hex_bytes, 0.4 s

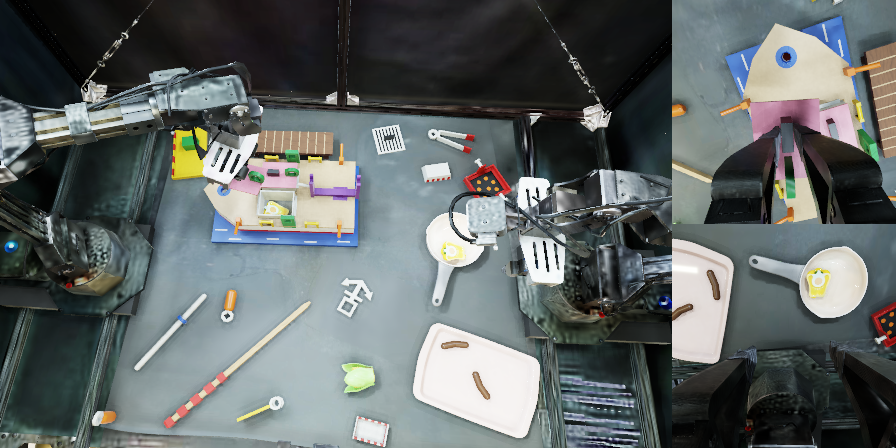R 269 665 207, -17 99 2, 5 -1 100, 57. L -174 711 365, -21 98 2, 29 4 96, 9. Camera 899, 0 94 35, 100 0 0

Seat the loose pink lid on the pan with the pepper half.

80080080080080080014163781D92B7BF858564FFF
